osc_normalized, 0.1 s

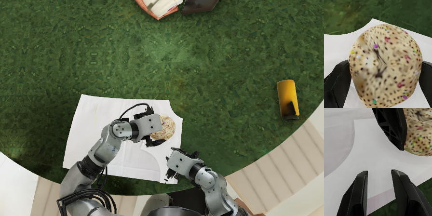R 206 72 15, 33 75 -58, 93 -36 7, 26. L 276 119 26, 27 -62 -74, -91 -41 1, 70. Camera 181 13 849, 19 13 -97, 18 -98 -10

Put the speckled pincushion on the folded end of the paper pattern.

[0.002, 0.001, 0.002, -0.001, 0.004, 0.002, 0.35, 0.000, -0.001, -0.005, 0.000, 0.000, 0.000, 0.26]
